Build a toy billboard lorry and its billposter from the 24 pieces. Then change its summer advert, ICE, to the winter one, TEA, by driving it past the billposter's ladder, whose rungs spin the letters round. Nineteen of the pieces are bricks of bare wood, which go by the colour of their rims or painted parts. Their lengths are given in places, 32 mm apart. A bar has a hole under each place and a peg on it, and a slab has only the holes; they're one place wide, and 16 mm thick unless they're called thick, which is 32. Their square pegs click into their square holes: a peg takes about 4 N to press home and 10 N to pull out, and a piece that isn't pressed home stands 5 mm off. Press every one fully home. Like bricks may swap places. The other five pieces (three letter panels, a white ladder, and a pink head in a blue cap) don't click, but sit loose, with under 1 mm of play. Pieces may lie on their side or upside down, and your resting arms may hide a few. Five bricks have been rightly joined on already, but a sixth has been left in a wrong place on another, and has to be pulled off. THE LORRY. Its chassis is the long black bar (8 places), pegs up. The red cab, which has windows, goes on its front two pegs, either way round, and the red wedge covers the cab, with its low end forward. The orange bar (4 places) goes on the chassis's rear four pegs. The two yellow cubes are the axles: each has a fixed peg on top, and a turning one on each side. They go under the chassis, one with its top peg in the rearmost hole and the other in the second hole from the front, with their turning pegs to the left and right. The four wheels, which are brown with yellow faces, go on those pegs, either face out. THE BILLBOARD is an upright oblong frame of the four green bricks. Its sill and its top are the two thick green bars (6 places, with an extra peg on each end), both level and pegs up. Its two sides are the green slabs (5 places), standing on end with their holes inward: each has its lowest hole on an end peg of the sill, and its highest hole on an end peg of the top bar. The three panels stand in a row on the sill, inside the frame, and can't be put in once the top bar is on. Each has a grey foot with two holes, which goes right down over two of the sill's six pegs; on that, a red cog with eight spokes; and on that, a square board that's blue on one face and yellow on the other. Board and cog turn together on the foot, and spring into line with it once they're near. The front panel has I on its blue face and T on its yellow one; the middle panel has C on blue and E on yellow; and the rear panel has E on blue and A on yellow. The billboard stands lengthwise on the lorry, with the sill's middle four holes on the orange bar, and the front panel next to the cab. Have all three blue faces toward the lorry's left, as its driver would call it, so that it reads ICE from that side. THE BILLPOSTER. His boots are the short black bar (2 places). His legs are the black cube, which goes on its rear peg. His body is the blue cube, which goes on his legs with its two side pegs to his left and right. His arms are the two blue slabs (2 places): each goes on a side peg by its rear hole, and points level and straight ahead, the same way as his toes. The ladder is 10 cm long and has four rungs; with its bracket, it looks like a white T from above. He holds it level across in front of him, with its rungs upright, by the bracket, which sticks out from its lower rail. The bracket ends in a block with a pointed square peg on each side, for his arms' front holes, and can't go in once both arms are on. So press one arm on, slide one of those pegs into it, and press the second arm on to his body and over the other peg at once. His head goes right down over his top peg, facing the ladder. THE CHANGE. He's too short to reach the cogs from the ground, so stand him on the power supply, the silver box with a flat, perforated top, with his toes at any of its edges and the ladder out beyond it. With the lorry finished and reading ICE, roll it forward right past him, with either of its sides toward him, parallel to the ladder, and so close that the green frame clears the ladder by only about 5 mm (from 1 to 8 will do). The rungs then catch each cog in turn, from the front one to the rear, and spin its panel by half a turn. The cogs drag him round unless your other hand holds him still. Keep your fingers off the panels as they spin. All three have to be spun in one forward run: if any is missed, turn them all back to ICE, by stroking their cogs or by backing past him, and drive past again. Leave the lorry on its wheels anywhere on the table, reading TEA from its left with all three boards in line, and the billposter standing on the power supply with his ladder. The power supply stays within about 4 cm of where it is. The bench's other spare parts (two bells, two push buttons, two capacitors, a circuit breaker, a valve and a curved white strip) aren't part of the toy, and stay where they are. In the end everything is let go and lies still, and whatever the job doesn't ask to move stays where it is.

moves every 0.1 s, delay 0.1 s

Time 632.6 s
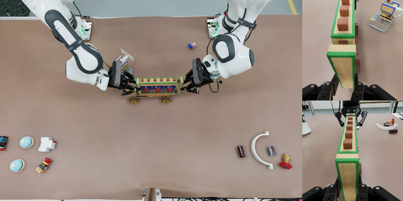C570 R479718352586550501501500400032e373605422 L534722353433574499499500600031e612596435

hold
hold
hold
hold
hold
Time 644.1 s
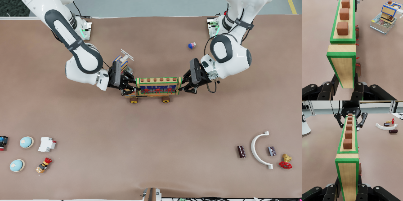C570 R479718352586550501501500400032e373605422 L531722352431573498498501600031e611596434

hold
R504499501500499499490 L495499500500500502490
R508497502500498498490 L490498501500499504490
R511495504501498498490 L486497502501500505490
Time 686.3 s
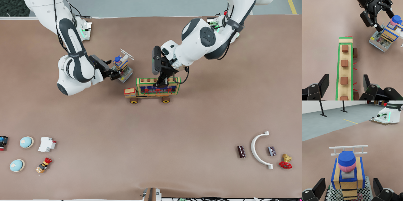C570 R444731394557549566576500435088e388607426 L497701352451587501500500600066e605598432

R502505509 L489510497
R501504508499503500500 L489510497
R502504508499503500500 L489510497
R500503507 L490508497
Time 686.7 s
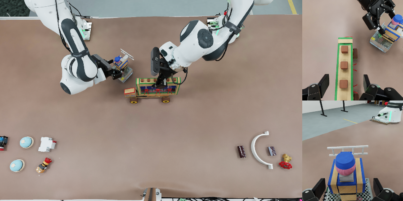C570 R446733396557549566576501435088e388607426 L496703352451587500500500600066e604599430

R498503505 L491505497
R497502503 L493503497
R497501502 L494502497
R497501502 L495502497
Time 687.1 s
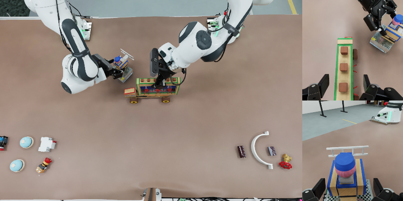C570 R447734397557549566575501434088e388607426 L495704352451587501500500600066e604600429

R497501502 L495502497
R497500503 L495503498
R498498503 L497503499
R499495502 L499502499
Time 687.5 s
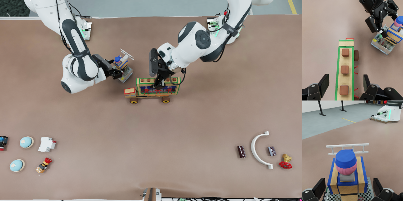C570 R446735397558550565575500433088e387607426 L493705352450587499499500600066e603600429

R499494501
R500495500
R500498500
hold
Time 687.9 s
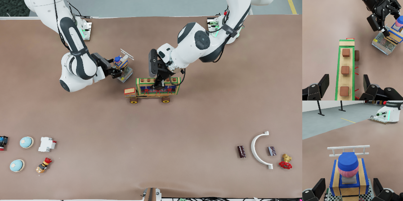C570 R446733397559550564574499433088e386606427 L494705351450587499498501600066e603600429

R500502500
R500503500
R500502500
R500502499
R500502499
R500502499
R500502499
R500502499
R500502499500500501460 L500499501500500499460
R500502499500500501460 L500499501500500499460
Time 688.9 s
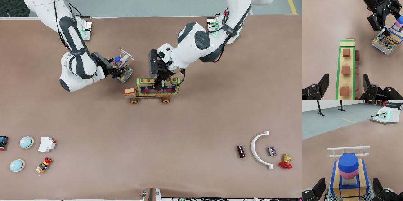C570 R446733397559550564574499433088e386606427 L494705351450587499499501600065e603600429

R500502499500500501460 L500499501501500500460
R500502500500499500460 L501499501501500500460
R500502500500499500460 L501500501501500500466
R500502500500499500460 L501500501501500500468
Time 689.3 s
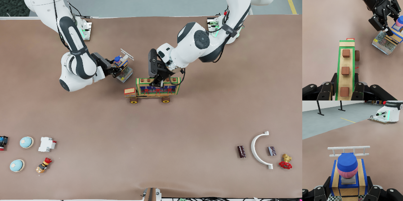C570 R446733397559550564574499433064e386606427 L493705351450587498499501600032e603600429

R500502500500499500460 L501500501501500500468
L501500501501500500468
hold
hold
hold
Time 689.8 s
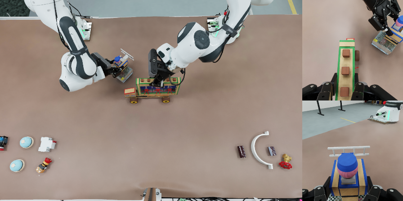C570 R446733397559550564574499433064e386606427 L493705351450587499499501600032e603600429

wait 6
L500487501
L500475501
L502462508500505500490
L503449514499509500490
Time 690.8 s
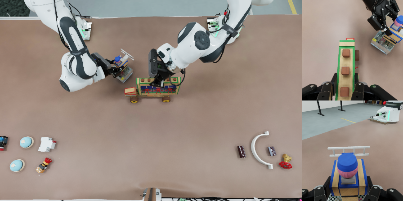C570 R446733397558550564574499433064e386606427 L494704353451587502500498600032e604599430

L502452510497508500490
L503450515495513501490
L504453521495518501490
L506463529496523501490
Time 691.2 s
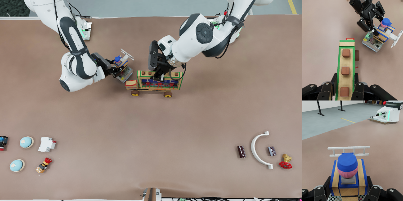C570 R446733397558550564574499433064e386606427 L496694359454588508511497599032e605597435

Re495500497 L507472532496525502490
Re494500496 L507479533496527503490
R499502500 L508485534496527503490
R497502499 L510497533496526503490
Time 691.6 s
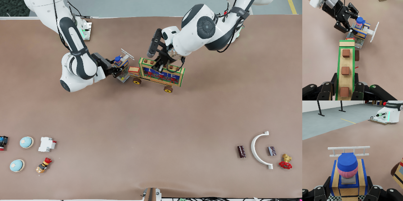C570 R447733397559549565574499433064e385606426 L498690370457588521537496593032e606595439

R497502499 L510506531496524504490
R497502499 L508506521496517504490
R498502499 L507510516496513504490
R498502499 L505510511496511503490
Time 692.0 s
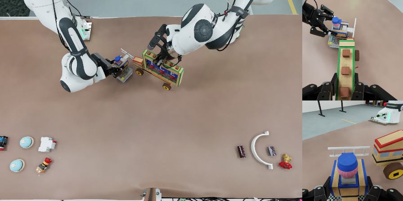C570 R447733397558549565575499434064e385606426 L501694378461587529554496584032e606595440

R497502499 L504509509496510503490
R497502499 L502508507497508503490
R497502499 L499503503497506503490
R497502499 L496502498497504504490
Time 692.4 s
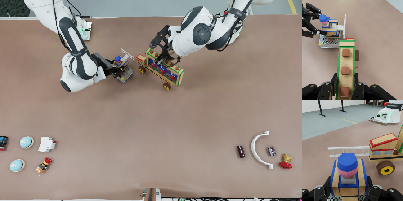C570 R447733397558549565575499434064e385606426 L503699382463587533562497579032e606595440

R497502499e493498499 L494501495497503504490
R497502499e492498498 L492502492497502504490
R497502499 L491504491497501504490
R497502499 L490505490497501504490
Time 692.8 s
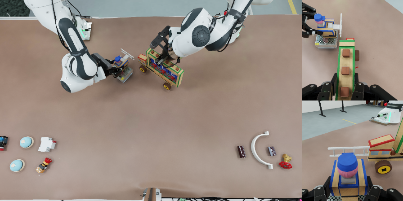C570 R447733397558548565575499434064e384606425 L504702384464587534564496577032e606595439

R498502499 L490505489496501504490
R498502499 L490502490496501503490
R498502499 L491499490496501503490
R498502499 L491496491496501503490
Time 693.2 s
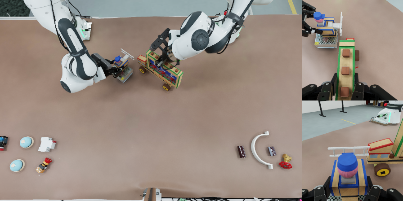C570 R447733397558548565575499434064e383606425 L503704383464586535564496577032e606596437

R498502499 L492495491495501503490
R498502499 L492494490495501503490
R498502499 L492494491495501503490
R498502499 L493495492496501502490
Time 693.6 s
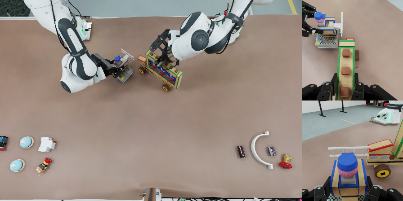C570 R447733397558548565575499434064e383606425 L503704382463587534564498577032e606596437

R498502499 L496496495
R498502499 L498497496
R498502499 L500498497
R498502499 L501500498
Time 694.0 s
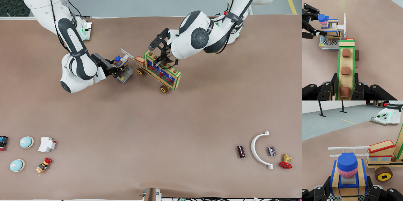C570 R447733397558548565575499434064e383606425 L501703381461587532564501576032e606596437

R498502499
R497502499
R497502499
R497502499
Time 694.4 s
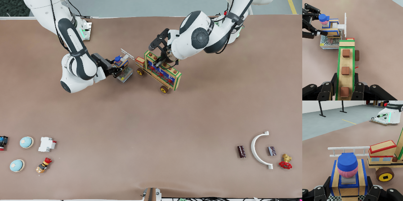C570 R447733397558548565575499434064e383606425 L501703381462587531565501576032e606596437

R497502499
R497502499
R497502499
R497502499 L501503501
R497502499 L501505502501499500490
R497502499 L502507503
R497502499 L502508503
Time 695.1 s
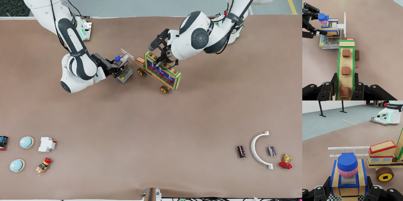C570 R447733397558548565575499434064e383606425 L501703381462587532565501576032e606596437

R497502499 L497507507500498500490
R497502499 L491506511
R497502499 L485504515
R497502499 L481503518
